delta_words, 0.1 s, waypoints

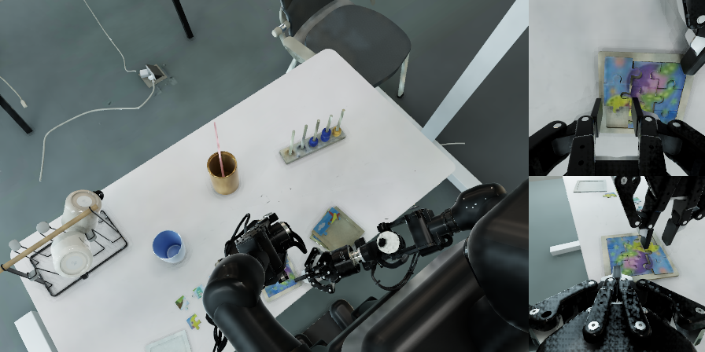R 95 1089 167, -83 49 -25, -30 0 96, 0. L 17 1078 208, 0 100 0, 47 0 -88, 35. Camera 1108, 0 92 40, 100 0 0

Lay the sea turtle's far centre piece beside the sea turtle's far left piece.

R right 0 tipaway 0 L right 6 down 7 away 3 cw 1 close 1
